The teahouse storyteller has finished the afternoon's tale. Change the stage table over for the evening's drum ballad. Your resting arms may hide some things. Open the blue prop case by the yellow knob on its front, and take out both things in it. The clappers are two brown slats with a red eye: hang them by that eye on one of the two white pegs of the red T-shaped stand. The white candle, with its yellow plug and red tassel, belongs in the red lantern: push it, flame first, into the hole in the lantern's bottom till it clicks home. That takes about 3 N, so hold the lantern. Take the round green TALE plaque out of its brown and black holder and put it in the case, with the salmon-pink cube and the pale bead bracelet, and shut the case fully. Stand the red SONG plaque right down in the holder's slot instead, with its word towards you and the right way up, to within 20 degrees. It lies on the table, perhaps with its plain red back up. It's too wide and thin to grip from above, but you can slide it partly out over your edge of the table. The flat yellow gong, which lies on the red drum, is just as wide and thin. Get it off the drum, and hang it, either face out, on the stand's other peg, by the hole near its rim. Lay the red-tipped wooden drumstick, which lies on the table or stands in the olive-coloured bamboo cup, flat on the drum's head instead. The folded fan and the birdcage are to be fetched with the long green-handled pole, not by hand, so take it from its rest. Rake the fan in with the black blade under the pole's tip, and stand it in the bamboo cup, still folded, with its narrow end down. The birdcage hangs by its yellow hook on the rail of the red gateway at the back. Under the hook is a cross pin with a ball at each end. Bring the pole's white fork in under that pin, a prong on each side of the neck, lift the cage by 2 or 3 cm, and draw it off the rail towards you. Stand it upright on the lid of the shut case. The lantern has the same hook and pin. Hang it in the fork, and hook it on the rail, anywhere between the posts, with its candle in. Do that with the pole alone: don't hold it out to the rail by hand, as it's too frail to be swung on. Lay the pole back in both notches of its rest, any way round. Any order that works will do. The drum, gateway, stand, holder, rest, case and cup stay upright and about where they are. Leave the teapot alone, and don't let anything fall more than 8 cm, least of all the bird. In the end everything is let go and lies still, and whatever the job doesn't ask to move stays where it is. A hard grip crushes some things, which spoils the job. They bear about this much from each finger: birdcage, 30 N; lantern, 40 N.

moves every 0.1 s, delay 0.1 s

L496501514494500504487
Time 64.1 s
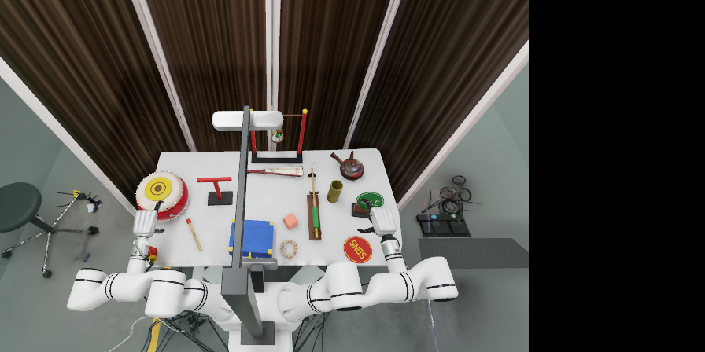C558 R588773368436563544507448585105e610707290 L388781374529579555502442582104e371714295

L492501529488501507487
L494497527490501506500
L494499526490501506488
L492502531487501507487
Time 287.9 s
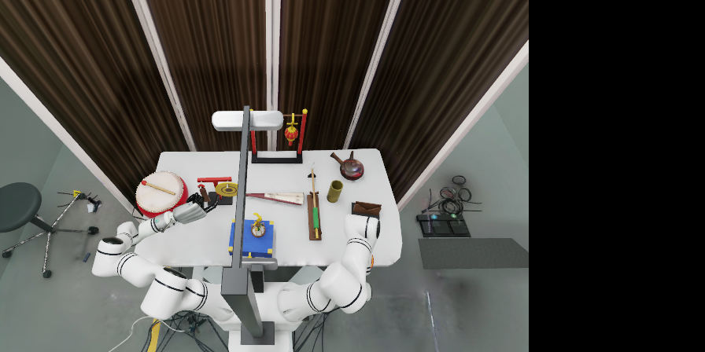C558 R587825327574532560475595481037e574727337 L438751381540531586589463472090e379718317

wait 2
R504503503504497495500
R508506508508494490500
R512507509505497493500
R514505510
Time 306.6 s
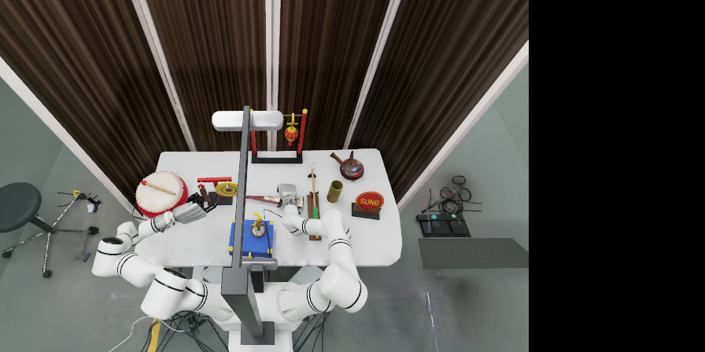C558 R509824414449586503506500600076e554734340 L438751381540531586589463472091e379718317

R497502499500499500460
R500499501500500500460
R501500501500500500463
R501500501500500500467
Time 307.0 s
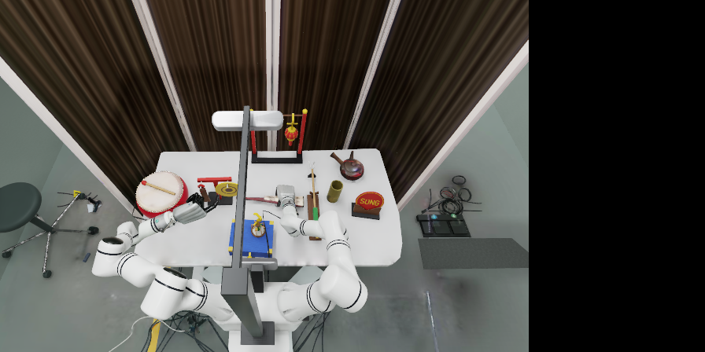C558 R508825413449586503505500600039e553735339 L438751381540531586589463472091e379718317

R501499501500500500467
R501499501500501500467
R502489502
R502477503
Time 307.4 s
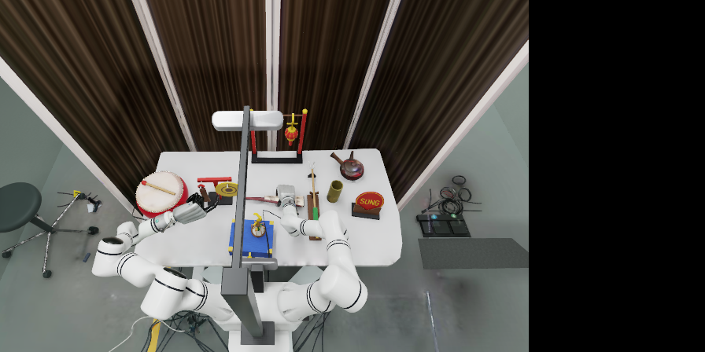C558 R508824413449586502506501600039e554734340 L438751381540531586589463472091e379718317

R504470506
R505470506
R502483504
R501494503
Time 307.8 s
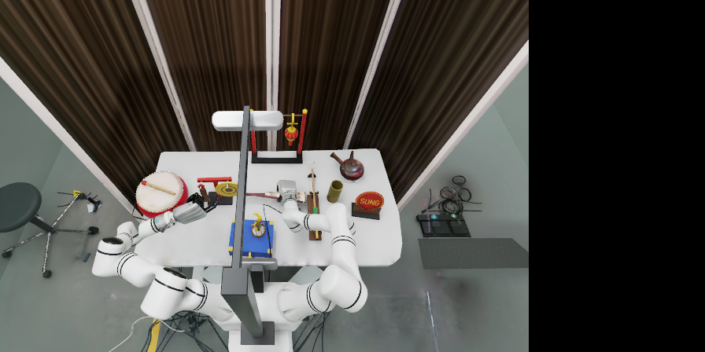C558 R509813415449586503506500600039e558728342 L438751381540531586589463472091e379718317

hold
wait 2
R502482504501499499490
R505464508502498498490
R513454523505496494490
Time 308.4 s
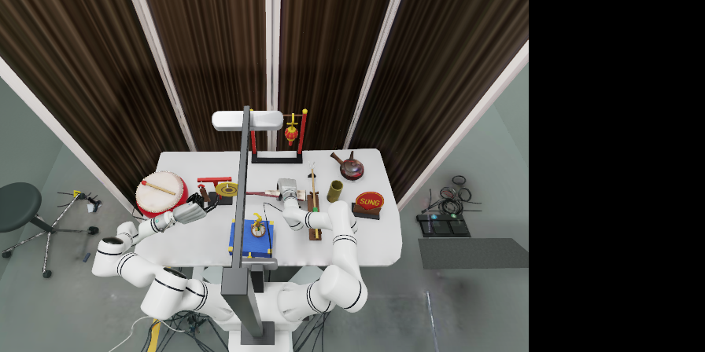C558 R509807415450587503504499600039e560722344 L438751381540531586589463472091e379718317

R519455532507493491490
R522455531508492491490
R525457526507493490490
R526460520507493490490
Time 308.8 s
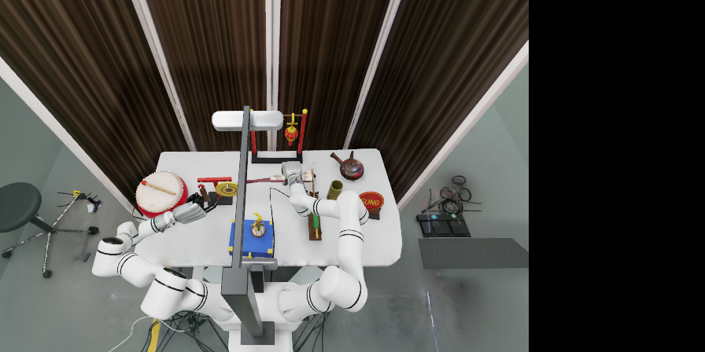C558 R518789427462592507492490599039e566710345 L438751381540531586589463472091e379718317

R526464514507493490490
R523473508508491488490
R520478506510490487490
R519480503510490486490
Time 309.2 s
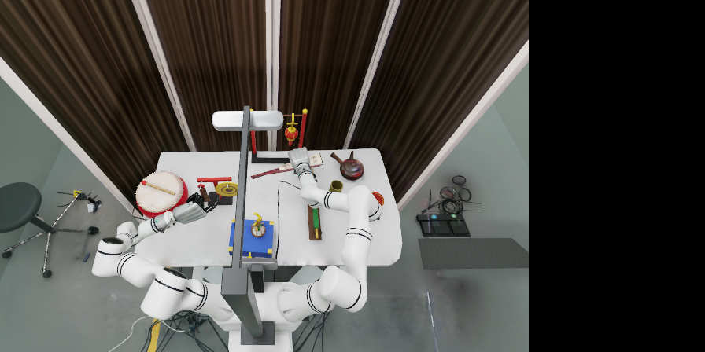C558 R527777431476596514477480595039e572700344 L438751381540531586589463472091e379718317

R520479503509490486490
R522478504509490486490
R523478503510490486490
R524478501510490486490
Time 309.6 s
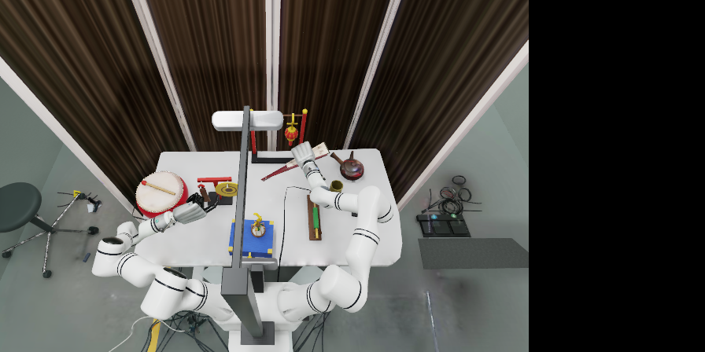C558 R535768433493596525459474587039e579696340 L438751381540531586589463472091e379718317

R525477501509490486490
R526476501509490486490
R526476501510490486490
R525477500510490486490
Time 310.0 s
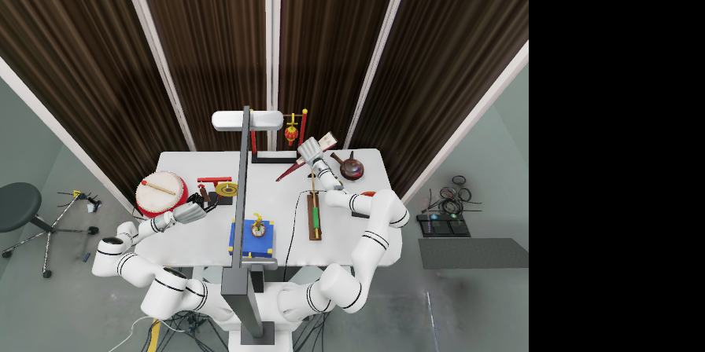C558 R545758433507592538441473576039e586692334 L438751381540531586589463472091e379718317

R524477500510490486490
R524478500510490486490
R523479500510490486490
R522481499510490485490
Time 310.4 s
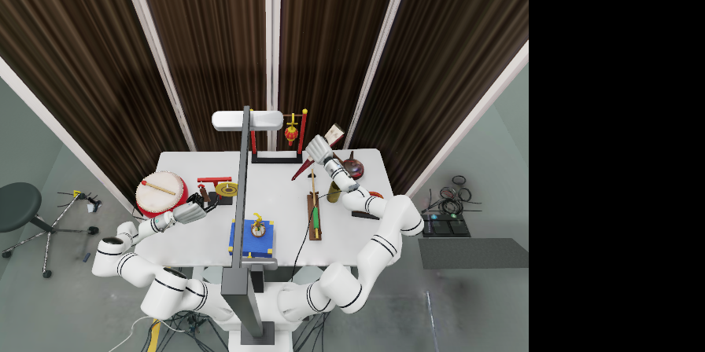C558 R553749433517584552426476562039e592689328 L438751381540531586589463472091e379718317

R521482498510489485490
R520485496510489485490
R519485496510490485490
R522485491508491488490
